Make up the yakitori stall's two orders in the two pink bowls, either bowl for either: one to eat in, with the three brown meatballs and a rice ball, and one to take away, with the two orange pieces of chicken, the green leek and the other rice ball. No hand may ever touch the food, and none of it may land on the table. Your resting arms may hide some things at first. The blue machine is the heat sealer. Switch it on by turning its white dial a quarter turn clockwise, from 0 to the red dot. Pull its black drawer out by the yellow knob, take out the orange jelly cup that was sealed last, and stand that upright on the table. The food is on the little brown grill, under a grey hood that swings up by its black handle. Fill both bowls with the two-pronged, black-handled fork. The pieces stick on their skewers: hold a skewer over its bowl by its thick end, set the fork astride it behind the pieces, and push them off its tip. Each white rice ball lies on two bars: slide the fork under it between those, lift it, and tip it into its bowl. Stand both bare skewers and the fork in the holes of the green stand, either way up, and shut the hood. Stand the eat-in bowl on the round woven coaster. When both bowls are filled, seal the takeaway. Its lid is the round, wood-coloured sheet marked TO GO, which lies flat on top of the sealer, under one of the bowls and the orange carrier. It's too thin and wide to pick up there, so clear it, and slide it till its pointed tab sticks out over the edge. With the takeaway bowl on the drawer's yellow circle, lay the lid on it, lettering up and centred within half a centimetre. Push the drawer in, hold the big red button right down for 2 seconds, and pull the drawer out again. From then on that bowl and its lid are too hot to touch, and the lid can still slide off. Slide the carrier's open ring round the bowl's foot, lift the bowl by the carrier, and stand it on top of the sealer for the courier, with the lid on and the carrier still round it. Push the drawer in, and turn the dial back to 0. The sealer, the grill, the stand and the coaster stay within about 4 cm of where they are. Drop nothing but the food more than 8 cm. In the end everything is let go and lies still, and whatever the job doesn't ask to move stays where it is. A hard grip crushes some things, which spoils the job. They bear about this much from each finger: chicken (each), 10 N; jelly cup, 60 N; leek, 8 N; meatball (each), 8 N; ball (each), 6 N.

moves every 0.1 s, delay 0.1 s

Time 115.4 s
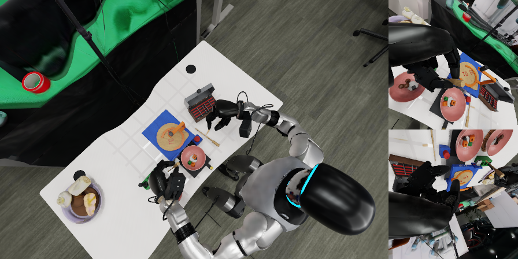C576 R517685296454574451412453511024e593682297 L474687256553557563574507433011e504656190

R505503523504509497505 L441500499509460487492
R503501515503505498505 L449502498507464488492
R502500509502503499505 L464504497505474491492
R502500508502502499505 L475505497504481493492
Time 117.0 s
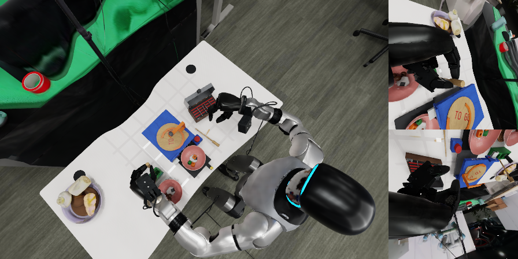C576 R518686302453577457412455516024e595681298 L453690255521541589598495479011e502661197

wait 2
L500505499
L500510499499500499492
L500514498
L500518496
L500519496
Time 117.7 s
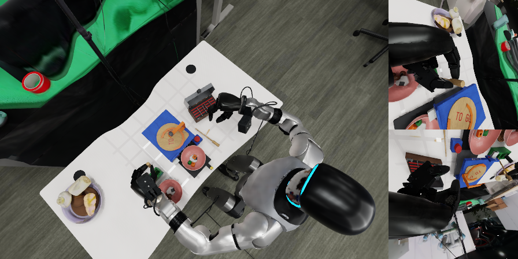C576 R518686302453577457412455516024e595681298 L452693256522541589598494479011e502663199

L500520496
L500523495
L500524495
L500524494
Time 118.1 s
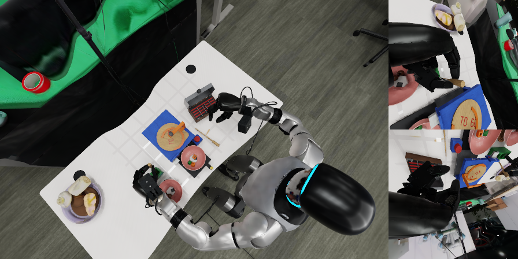C576 R518686302453577458412455516024e595681298 L452700255522540589598494479011e503666201

L500522494
L500515494
L501509495
L502505496499501499524
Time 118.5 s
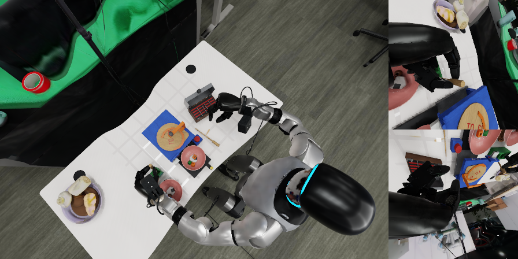C576 R518686302453577458412455516024e595681298 L452704254521540589598495479011e504668204

L503505498499501499524
L502505498499501499518
L502505498499501499513
L502504498499501499509
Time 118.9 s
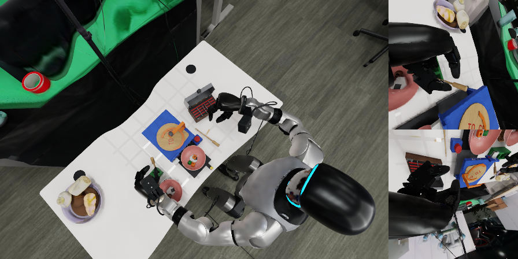C576 R518686302453577458412455516024e595681298 L452705254522540589598494479024e504669204

L501502499499500500507
L501501500499500500506
L500500500500500500505
L500500499500500500505
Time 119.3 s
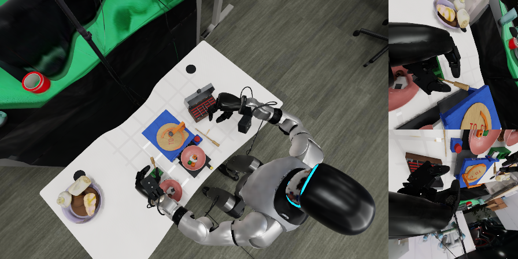C576 R518686302453577458412455516024e595681298 L453706254522541588597494478026e504669203

hold
hold
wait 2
L497495491
L495491481
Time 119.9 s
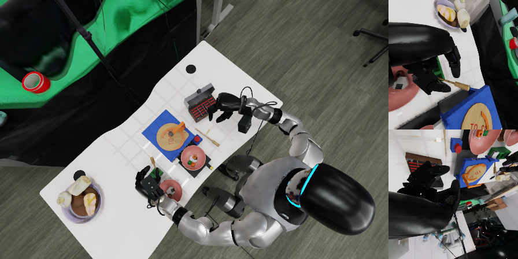C576 R518686302453577458412455516024e595681298 L452706253522541588597494478027e504668202

L494487477500501500510
L495486480500501500510
L500482495494507502509
L505480508488512504507
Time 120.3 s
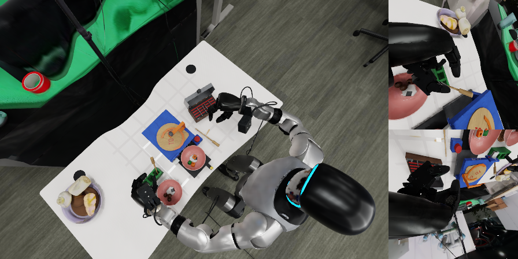C576 R518686302453577458412455516024e595681298 L450701245523544587597495476031e503664199

L511476524477517509506
L516474534470519513505
L520474540465518516505
L522476541464516519500
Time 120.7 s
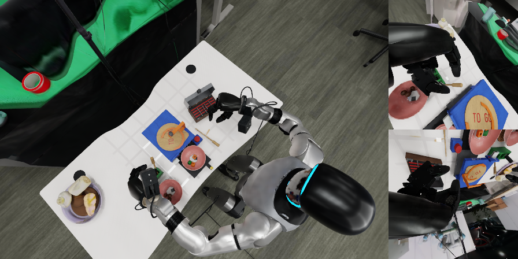C576 R518686302453577458412455516024e595681298 L455689258533571562589499455032e500654203

L523478542464514521500
L525478543464513523500
L524479541465509525500
L522480539466507527500
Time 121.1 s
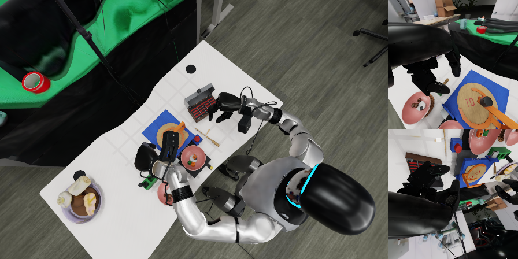C576 R518686302453577458412455516024e595681298 L467681276519596521578498438032e500644220

L517486531471503526500
L510488524476500524500
L503491514483498519500
L500491511488499515500
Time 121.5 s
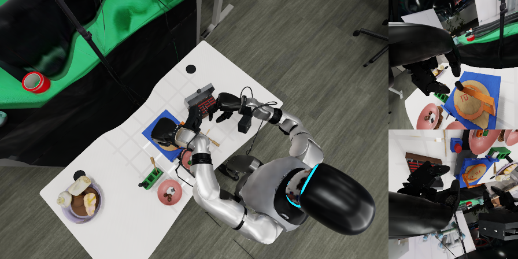C576 R518686302453577458412455516025e595681298 L476679288495599488572495431032e508640238

L495491504494498510500
L494491502498498507500
L493491500500498505500
L495491500500499504500
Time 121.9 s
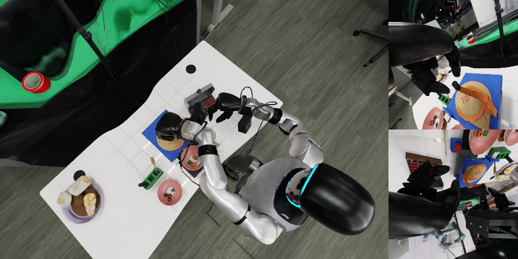C576 R518686302453577458412455516025e595681298 L476679289490598482573495432032e512641243

L495492501501499504500
L496492501501499504500
L496494500501499503500
L497496500
